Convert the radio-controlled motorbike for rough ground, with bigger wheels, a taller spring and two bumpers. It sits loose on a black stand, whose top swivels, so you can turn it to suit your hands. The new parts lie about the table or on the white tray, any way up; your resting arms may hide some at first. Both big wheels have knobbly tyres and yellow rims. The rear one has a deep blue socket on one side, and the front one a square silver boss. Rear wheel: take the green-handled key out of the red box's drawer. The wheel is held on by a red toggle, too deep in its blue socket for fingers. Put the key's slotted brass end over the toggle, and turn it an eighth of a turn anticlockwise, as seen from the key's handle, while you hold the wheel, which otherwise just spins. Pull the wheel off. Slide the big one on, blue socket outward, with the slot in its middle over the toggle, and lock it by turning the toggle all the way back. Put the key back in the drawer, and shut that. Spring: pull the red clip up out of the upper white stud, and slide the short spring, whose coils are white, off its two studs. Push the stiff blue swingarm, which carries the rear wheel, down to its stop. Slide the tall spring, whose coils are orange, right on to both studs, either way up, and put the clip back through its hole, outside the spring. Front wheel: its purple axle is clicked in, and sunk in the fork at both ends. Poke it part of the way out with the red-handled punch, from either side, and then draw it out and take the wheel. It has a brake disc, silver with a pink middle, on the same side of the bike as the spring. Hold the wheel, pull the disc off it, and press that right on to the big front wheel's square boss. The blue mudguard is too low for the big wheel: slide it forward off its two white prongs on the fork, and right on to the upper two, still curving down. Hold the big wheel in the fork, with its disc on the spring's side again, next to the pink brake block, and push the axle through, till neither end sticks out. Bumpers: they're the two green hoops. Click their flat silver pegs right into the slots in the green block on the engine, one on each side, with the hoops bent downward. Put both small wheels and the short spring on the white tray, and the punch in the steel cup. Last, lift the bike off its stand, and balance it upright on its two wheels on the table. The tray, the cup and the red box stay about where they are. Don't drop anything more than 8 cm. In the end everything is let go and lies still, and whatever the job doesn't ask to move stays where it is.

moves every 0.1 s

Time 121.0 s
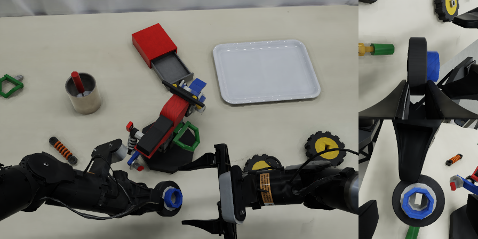C563 R502652291410544504491474596088 L492656288571570504570430486018

R503510503500502496500
R503507501500501497500
R502504500
R501503499
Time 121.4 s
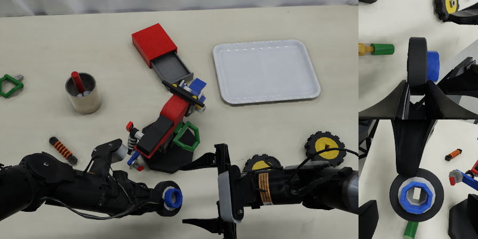C563 R503653292411546505492474596088 L492656288571570504570430486018

R501503499
R501503499
R501502499
R501502499
R501502499
R501502500
R501502500
R501502499
R501502499
R495506499
R489510499
R489510500
R489508502501502500500
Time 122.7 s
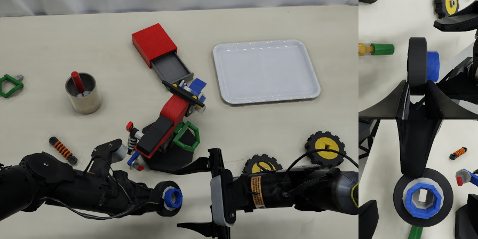C563 R500656290412547504491475596088 L492656288571570504570430486018

R490506503
R490505503
R492504503
R493503502
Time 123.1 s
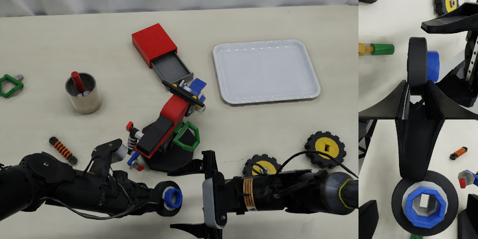C563 R497658290412547505492475596088 L492656288571570504570430486018

R492503502
R492504503
R493503503
R496501503501500500460
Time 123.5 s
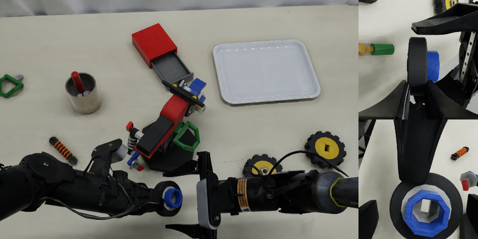C563 R495659291412547505492475596080 L492656288571570504570430486018

R498499502501500500460
R499499502501500500460
R499499501501500500460
R499499501501500500460
